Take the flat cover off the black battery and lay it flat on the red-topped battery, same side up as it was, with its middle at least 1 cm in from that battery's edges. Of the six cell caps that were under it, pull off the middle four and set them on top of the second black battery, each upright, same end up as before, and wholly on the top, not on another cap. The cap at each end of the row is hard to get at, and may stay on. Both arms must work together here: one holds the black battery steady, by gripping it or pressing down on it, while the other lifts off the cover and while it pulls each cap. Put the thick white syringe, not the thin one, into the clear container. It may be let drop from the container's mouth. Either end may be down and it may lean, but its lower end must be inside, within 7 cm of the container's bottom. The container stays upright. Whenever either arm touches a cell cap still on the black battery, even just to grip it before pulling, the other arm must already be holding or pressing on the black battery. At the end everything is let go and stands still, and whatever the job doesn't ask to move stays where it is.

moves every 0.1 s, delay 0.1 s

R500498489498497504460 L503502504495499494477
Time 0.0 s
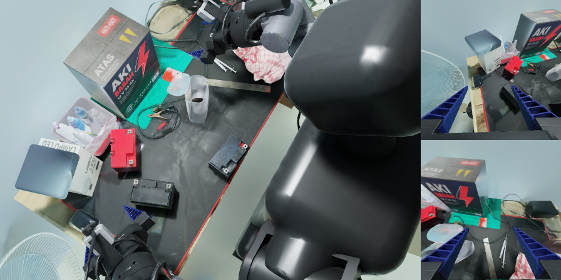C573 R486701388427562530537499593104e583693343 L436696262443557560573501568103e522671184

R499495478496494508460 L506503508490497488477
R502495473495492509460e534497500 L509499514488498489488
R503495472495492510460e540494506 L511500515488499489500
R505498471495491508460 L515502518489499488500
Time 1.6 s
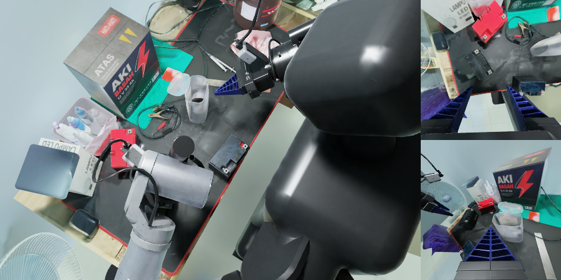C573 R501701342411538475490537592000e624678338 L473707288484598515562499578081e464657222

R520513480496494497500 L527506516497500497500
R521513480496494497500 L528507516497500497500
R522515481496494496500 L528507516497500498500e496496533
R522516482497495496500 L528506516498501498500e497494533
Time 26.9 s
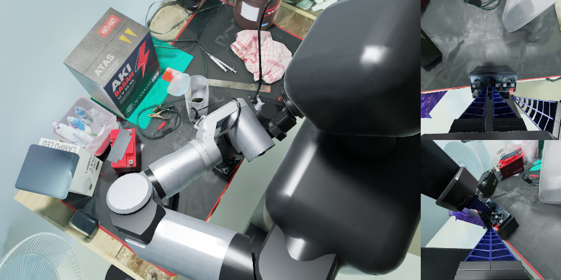C573 R521729316427546449474550583000e631673334 L509731310489599508562500579012e465649265

R502504501 L500501500500500500494
R502504501 L500500499500500500494
R502504501
R502504501
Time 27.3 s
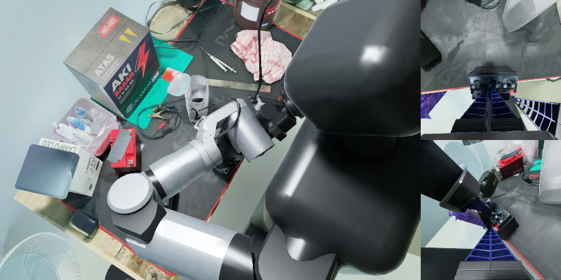C573 R521729316427546449474550583000e631673334 L509732310489599508562500579008e465650265

R502504501
R502504501 L500496500
R502504501 L500492500
R502504501 L498483499
R503504501 L496477499
R503504501 L484482495
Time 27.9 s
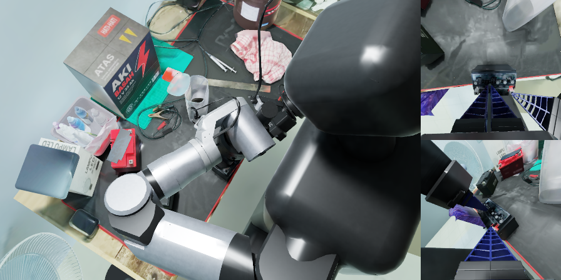C573 R521729316427546449474550583000e631673334 L508726309490599508562500579008e463647263

R502504501 L475490490
R502504501 L471495487
R503504501 L471498486
R503504501 L471500485
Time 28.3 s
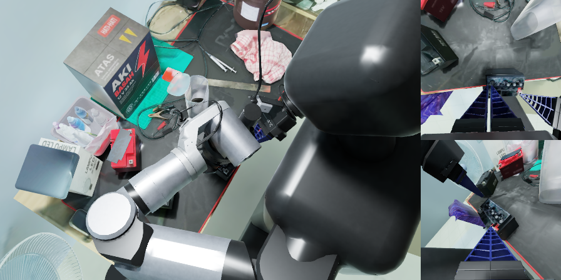C573 R521729316427546449474550583000e631673334 L497724304489599508562500578008e459642254

R502504501 L472500485
R502504501 L472499485
R503504501 L471499486
R503504501 L470500486
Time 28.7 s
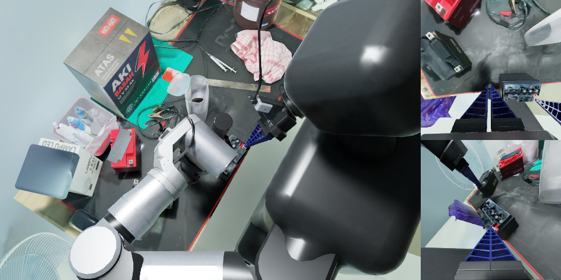C573 R521729316427546449474550583000e631673334 L485724298489599508562500578008e456638241

R502504501 L470500486e499497470
R502504501 L470500485e501498471
R503504501 L470500485
R503504501 L469499486
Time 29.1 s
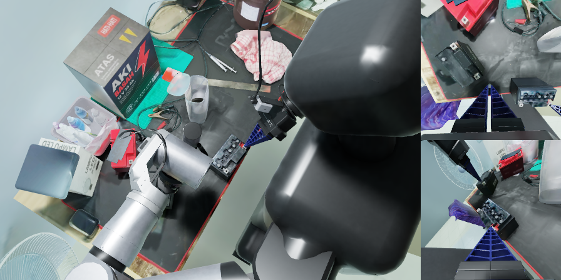C573 R521729316427546449474550583000e631673334 L472724291490599508563500578008e456636229

R502504501 L469499486
R502504501 L469500486
R503504501 L471500486
R503504501 L482500491
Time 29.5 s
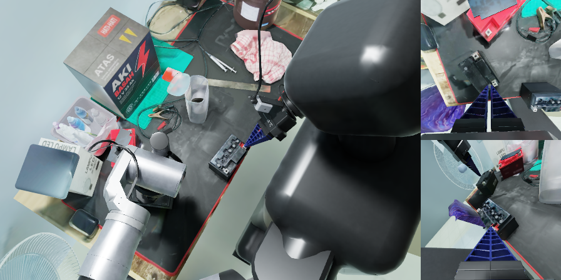C573 R521729316427546449474550583000e631673334 L462724286490599508563500578008e456632222

R502504501 L484500493
R502504501 L484501493
R503504501 L482501492
R503504501 L489501495e502503493
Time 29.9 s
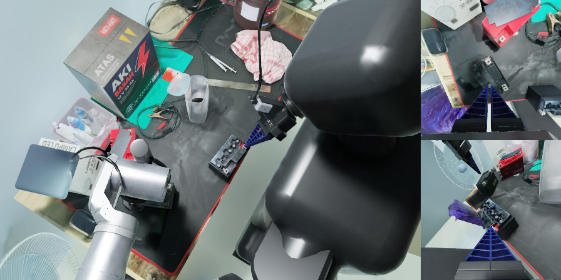C573 R521729316427546449474550583000e631673334 L455724283490599508562500578008e457631218

R502504501 L493504498e502507496
R502504501 L496508499
R503504501 L498508499
R503504501 L498506499
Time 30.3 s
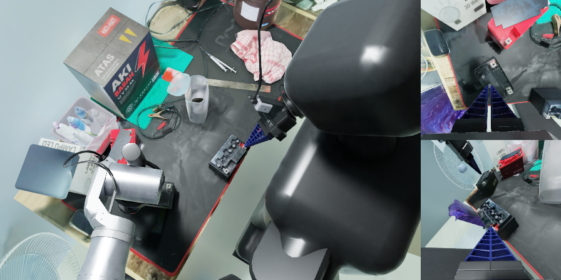C573 R521729316427546449474550583000e631673334 L452726282489599508562500579008e458633217

R502504501 L498505499
R502504501 L499505500
R503504501 L499505500
R503504501 L499505500
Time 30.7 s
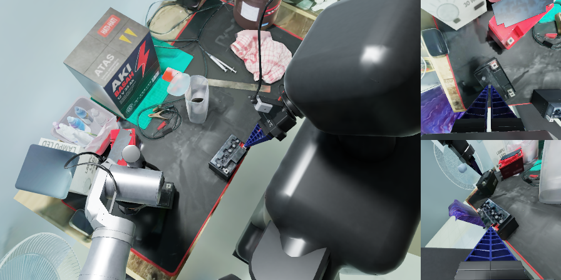C573 R521729316427546449474550583000e631673334 L452728281490599508562500579008e458634217

R502504501 L499504500
R502504501 L500502500
R503504501
R503504501
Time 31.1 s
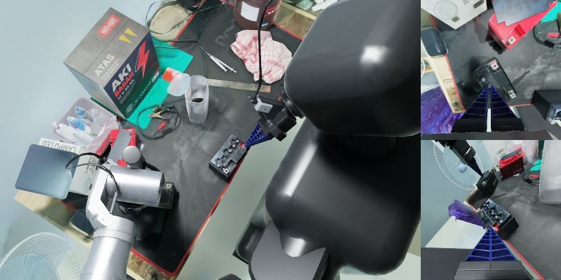C573 R521729316427546449474550583000e631673334 L452729281489599508562500579008e458634217

R502504501
R502504501
R503504501
R503504501
R502504501
R502504501 L500500501500500500510
R503504501 L500500501500500500510
R503504501 L500500500500500501507
R502504501
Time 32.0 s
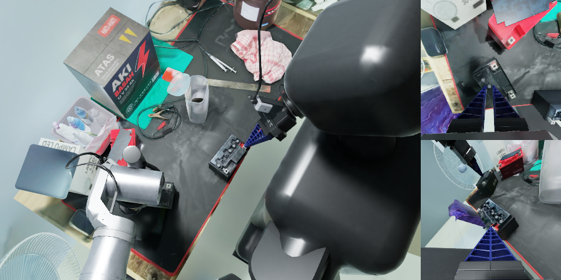C573 R521729316427546449474550583000e631673334 L452729282489599508562500579017e458635217

R502504501
R503504501
R503504501 L500490500
R502504501 L501480500
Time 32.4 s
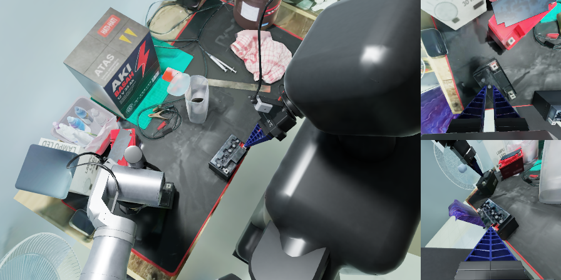C573 R521729316427546449474550583000e631673334 L453729281490599508562500579017e458634218

R502504501 L507479507
R503504501 L516485512
R503504501 L525493516501501500494
R502504501 L528497517501500500494
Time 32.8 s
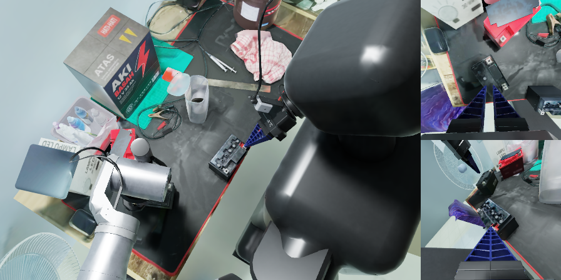C573 R521729316427546449474550583000e631673334 L458723285489599508561500579015e457633220

R502504501 L529499517
R503504501 L528500517
R503504501 L528500516e499517520
R502504501 L528500516e501518521
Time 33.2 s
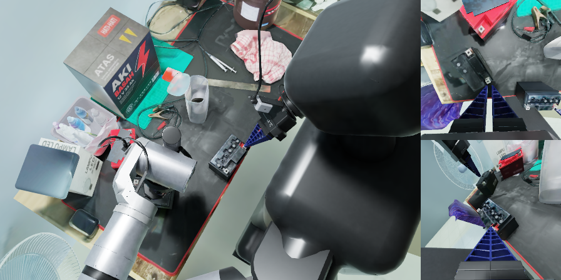C573 R521729316427546449474550583000e631673334 L470723291489599508561501579012e456637228

R502504501 L530501517
R503504501 L529501517
R503504501 L528500516
R502504501 L528500516
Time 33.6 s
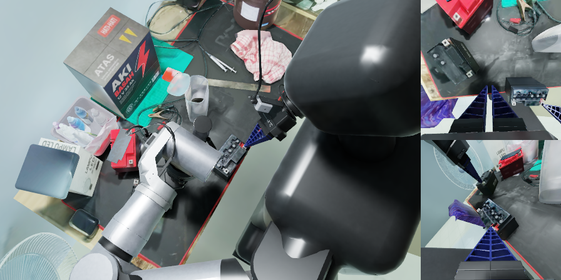C573 R521729316427546449474550583000e631673334 L483723298489599508561500580012e457643238

R502504501 L528500517
R503504501 L528500517
R503504501 L527500516
R502504501 L527500516
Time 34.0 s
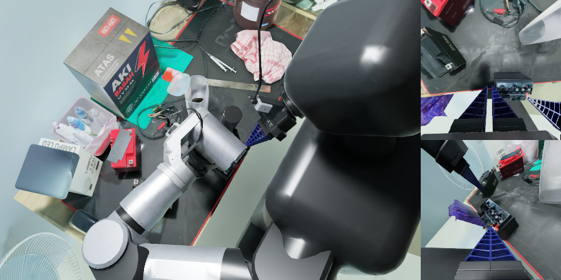C573 R521729316427546449474550583000e631673334 L495724304490599508561500579012e460648251

R502504501 L526500517
R503504501 L523500515
R503504501 L515500510
R502504501 L512501509e504491518
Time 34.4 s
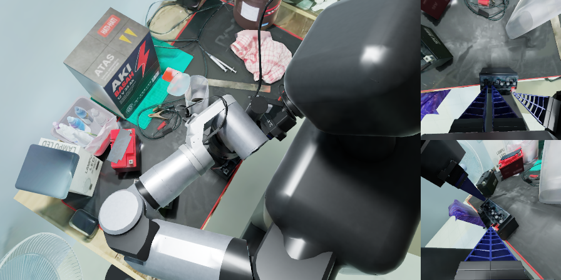C573 R521729316427546449474550583000e631673334 L505724309490599508561500579012e463650261

R502504501 L511502509e504488518
R503504501 L510501508
R503504501 L509501506
R502504501 L507501505
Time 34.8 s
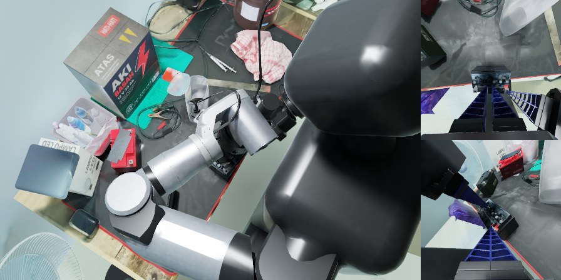C573 R521729316427546449474550583000e631673334 L509724312489599508561500579012e465648266

R502504501 L502500503e501492507
R503504501 L500502503e499490506
R503504501 L499504503
R502504501 L501505502
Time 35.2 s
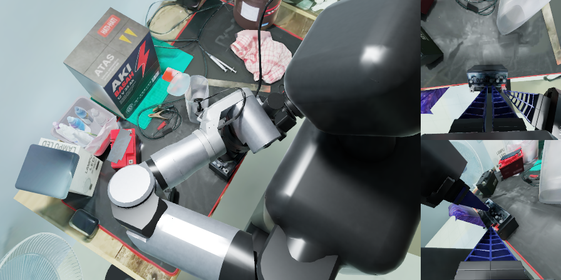C573 R521729316427546449474550583000e631673334 L511726313489599508561500579012e466647269

R502504501 L502504502
R503504501 L502504502
R503504501 L501505502
R502504501 L501503501
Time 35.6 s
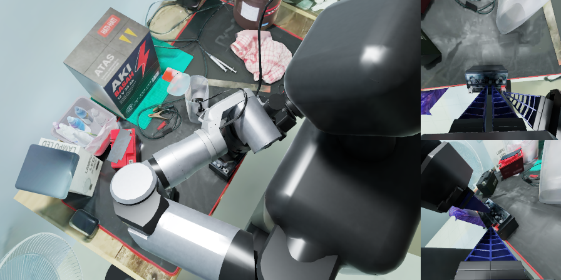C573 R521729316427546449474550583000e631673334 L511727313489599508561500579012e467647270

R502504501
R503504501
R503504501
R502504501
R502504501
R503504501
R503504501
R502504501 L500504500
R502504501 L500509500
R503504501 L500510500
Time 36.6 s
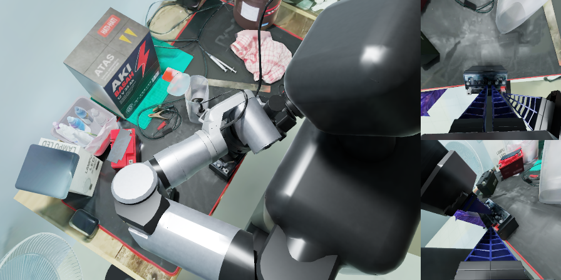C573 R521729316427546449474550583000e631673334 L512729313489599509561500579012e467648270

R503504501 L500508500
R502504501 L499505500
R502504501 L499504500
R503504501 L499502501500500500494
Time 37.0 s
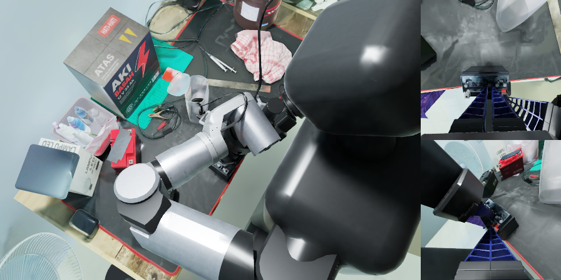C573 R521729316427546449474550583000e631673334 L512731313489599509561500579012e467650269

R503504501 L499501500500500500494
R502504501
R502504501
R503504501
R503504501 L499496501
R502504501 L499492501
R502504501 L498483500
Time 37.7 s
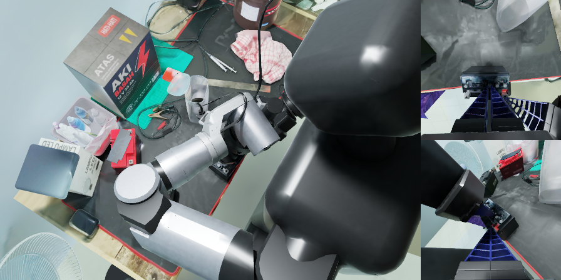C573 R521729316427546449474550583000e631673334 L512731313489599508561500579008e467649269

R503504501 L496477499
R503504501 L485482493
R502504501 L476490487
R503504501 L472496484
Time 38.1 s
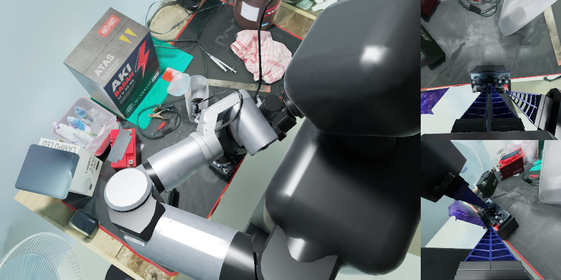C573 R521729316427546449474550583000e631673334 L508724311489599509561500579008e464645266

R503504501 L473498483
R502504501 L473499483
R503504501 L473499483
R503504501 L473499483
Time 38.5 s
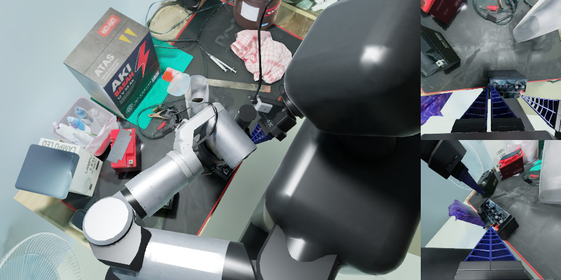C573 R521729316427546449474550583000e631673334 L494724303489599509561500579008e458641252

R502504501 L473500482
R503504501 L472500482
R503504501 L472499483
R502504501 L472499483e499496469
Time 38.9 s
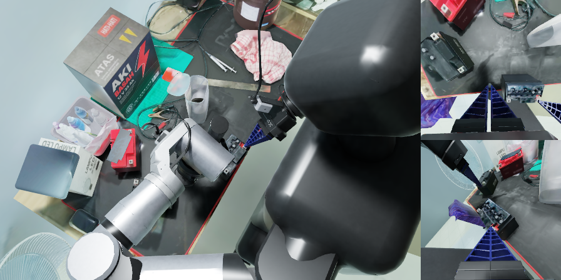C573 R521729316427546449474550583000e631673334 L483724296489599509562500579008e456637238

R503504501 L472500483e501498469
R503504501 L472500483
R502504501 L472499483
R503504501 L471499483
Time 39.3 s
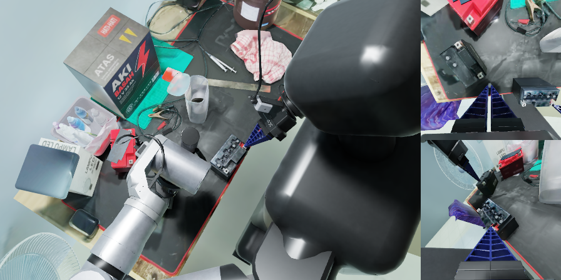C573 R521729316427546449474550583000e631673334 L471724289489599509562500579008e456635227

R503504501 L472500484
R502504501 L482500490
R503504501 L486501491
R503504501 L485501491
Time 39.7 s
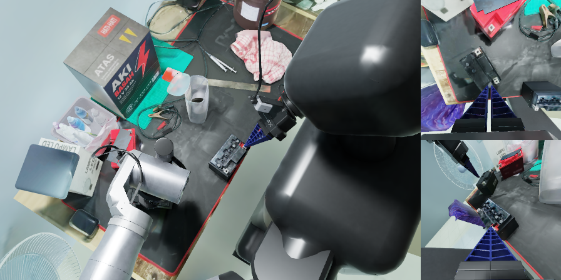C573 R521729316427546449474550583000e631673334 L463724284489599509562500579008e457632220

R503504501 L483501490
R503504501 L489501494
R502504501 L494504497e502506496
R502504501 L497507499
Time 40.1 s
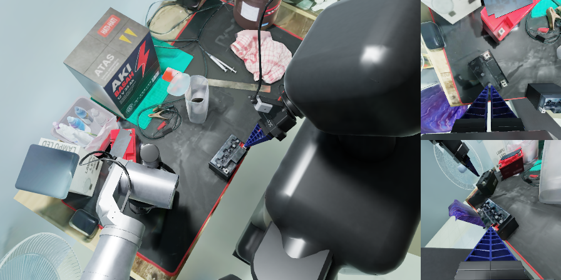C573 R521729316427546449474550583000e631673334 L459725281489599509561500579008e458631217

R503504501 L498508499
R503504501 L498506499
R503504501 L499505499
R503504501 L499504499
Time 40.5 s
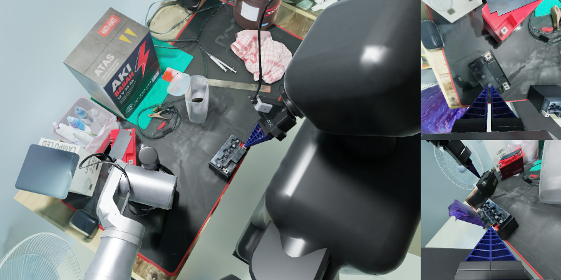C573 R521729316427546449474550583000e631673334 L458727281489599509561500579008e458633217

R503504501 L499505500
R503504501 L499505500
R503504501 L500504499
R503504501 L499502499
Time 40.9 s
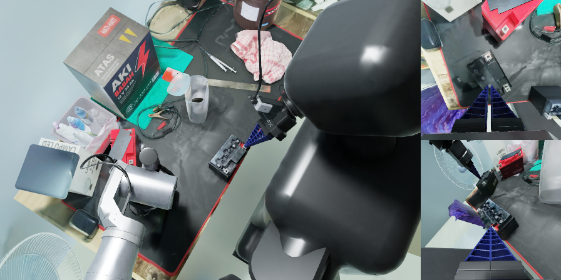C573 R521729316427546449474550583000e631673334 L458729281489599509561500579008e458634217

R503504501
R503504501
R503504501
R503504501
R502504501
R503504501
R503504501
R503504501 L499500500500500500510
R503504501 L499500500500500500510
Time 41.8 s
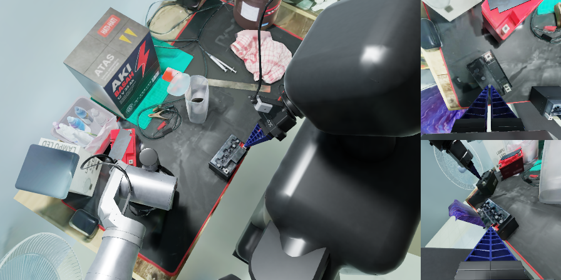C573 R521729316427546449474550583000e631673334 L458729281489599509561500579010e458634217

R503504501 L500500500500500500507
R503504501
R502504501
R503504501
R503504501 L501490500
R503504501 L501481501
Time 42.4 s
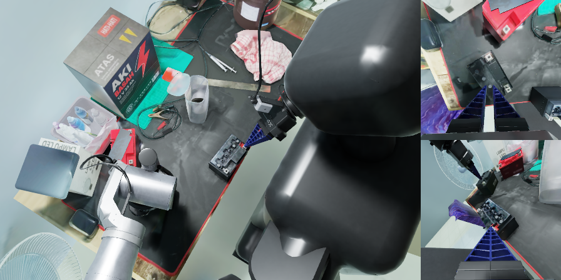C573 R521729316427546449474550583000e631673334 L459729280490599508561499579017e458634217

R503504501 L506479508
R503504501 L515484512
R503504501 L523492517500501500494
R503504501 L526497519500501500494
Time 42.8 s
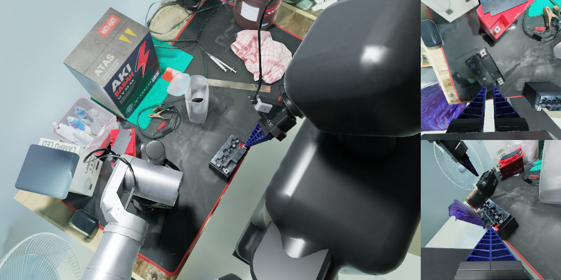C573 R521729316427546449474550583000e631673334 L463723284489599508561500579016e457632219

R503504501 L527499519
R503504501 L526500518
R503504501 L526500518e500518524
R503504501 L526499518e501519525
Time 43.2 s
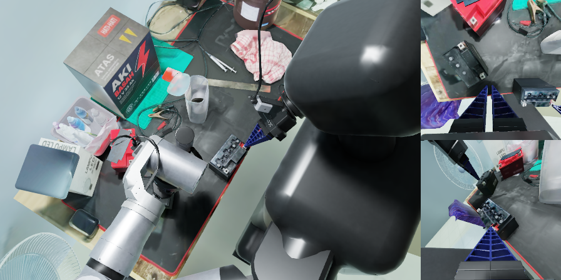C573 R521729316427546449474550583000e631673334 L475723292489599508561500579012e456638230

R503504501 L528500518
R503504501 L527500518
R503504501 L526500518
R503504501 L525500518
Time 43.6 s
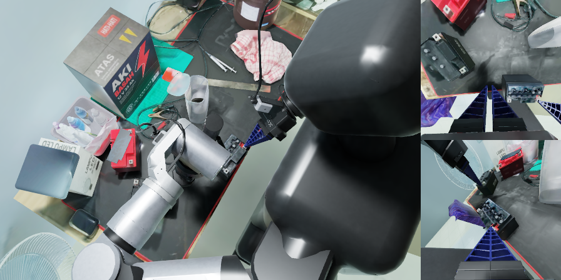C573 R521729316427546449474550583000e631673334 L488723299490599508561499579012e457644242

R503504501 L525500518
R502504501 L525500518
R503504501 L525500518
R503504501 L524500518
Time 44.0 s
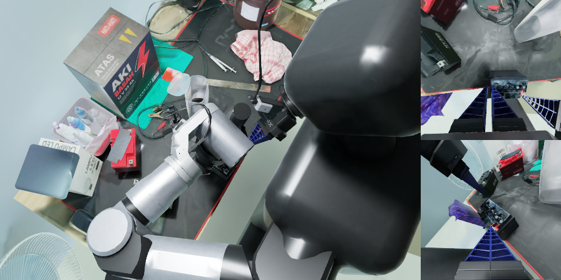C573 R521729316427546449474550583000e631673334 L498724306490599508561499579012e460648253

R503504501 L524500518
R503504501 L521500517e511496530
R503504501 L513500511e506491522
R503504501 L509500509
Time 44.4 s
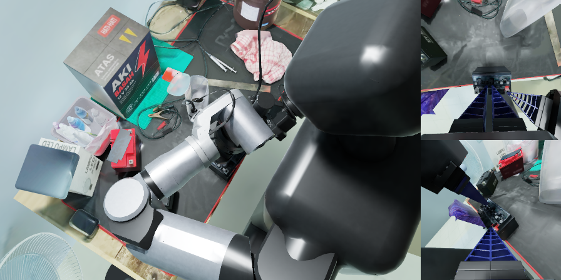C573 R521729316427546449474550583000e631673334 L508724313490599509562499579012e465649266

R503504501 L511501509
R503504501 L510501508
R503504501 L507501506e505492513
R503504501 L505501505e503490512
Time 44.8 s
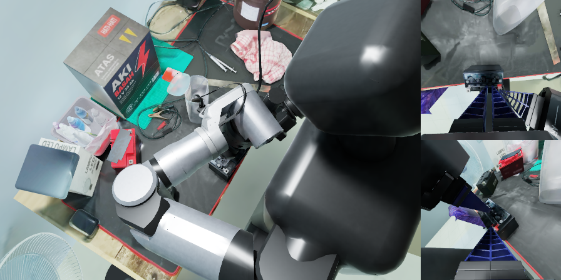C573 R521729316427546449474550583000e631673334 L513725316490599508561499579012e468649271

R503504501 L502500504
R503504501 L500502502
R503504501 L500503502
R503504501 L501504502
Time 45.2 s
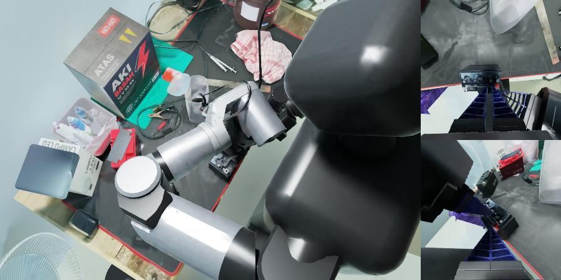C573 R521729316427546449474550583000e631673334 L514726317490599508562500579012e468647273

R503504501 L501505502
R503504501 L501505501e501496504
R503504501 L501504501e501495504
R503504501 L499501501
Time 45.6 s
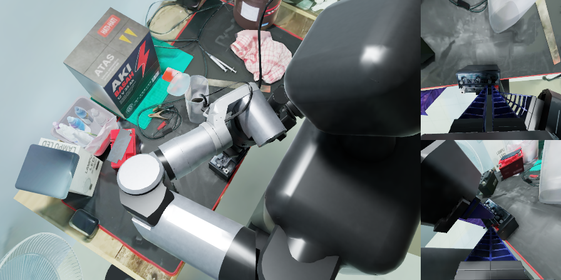C573 R521729316427546449474550583000e631673334 L515728317490599508562500579012e469647274

R503504501
R503504501
R503504501
R503504501
R503504501
R503504501
R503504501
R503504501 L499505501
R503504501 L499509501
R503504501 L500510499
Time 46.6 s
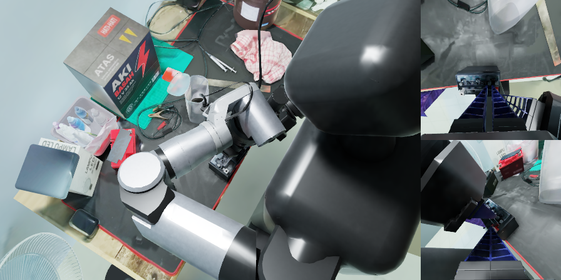C573 R521729316427546449474550583000e631673334 L514729317489599509561500579012e469647274

R503504501 L501509499
R503504501 L501506499
R503504501 L501504499
R503504501 L501502499500500500494
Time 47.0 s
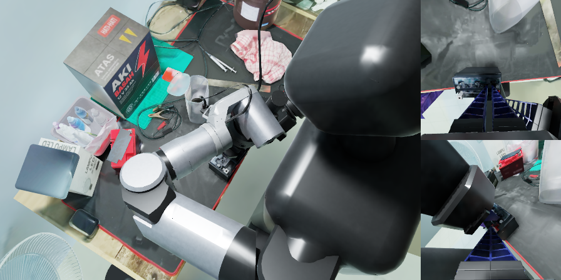C573 R521729316427546449474550583000e631673334 L514732317489599509561500579012e469648274

R503504501 L501501499500500500494
R503504501
R503504501
R503504501
R503504501 L501497499
R503504501 L501493499
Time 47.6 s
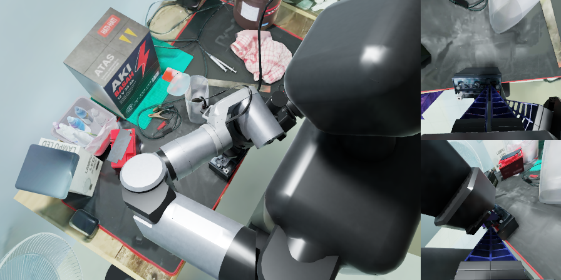C573 R521729316427546449474550583000e631673334 L514732317489599509561500579008e469648274

R503504501 L500484499
R502504501 L498477498
R502504501 L486482493
R503504501 L477489486
